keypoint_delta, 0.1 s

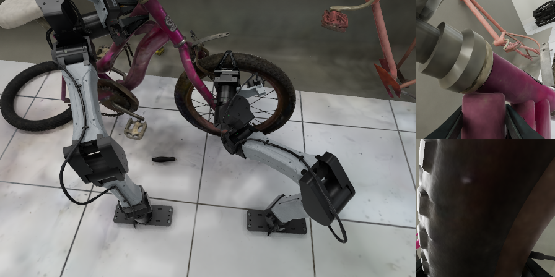R 59 512 539, 10 -29 95, 16 95 27, 57. L -168 387 580, 91 -3 41, 37 50 -79, 33. Camera 918, 0 87 49, 100 0 0

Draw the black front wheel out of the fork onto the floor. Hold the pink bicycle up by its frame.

R504476499510529505495449486 L486488496474477559493507504
